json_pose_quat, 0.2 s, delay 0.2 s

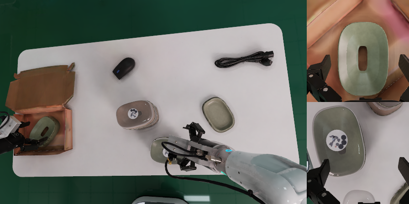R 416 -175 123, 11 44 -89, 97 -24 0, 103. L 451 423 59, 31 -21 -93, -57 -82 0, 103. Camera 456 -200 894, 13 16 -98, 2 -99 -16
{"right": {"position": [0.416, -0.175, 0.123], "rotation": [0.144, -0.767, -0.599, -0.183], "gripper": 0.103}, "left": {"position": [0.451, 0.423, 0.059], "rotation": [0.057, 0.936, -0.294, 0.183], "gripper": 0.103}}

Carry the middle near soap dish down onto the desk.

{"right": {"position": [0.381, -0.123, 0.116], "rotation": [0.166, -0.681, -0.694, -0.164]}, "left": {"rotation": [0.058, 0.936, -0.294, 0.183]}}
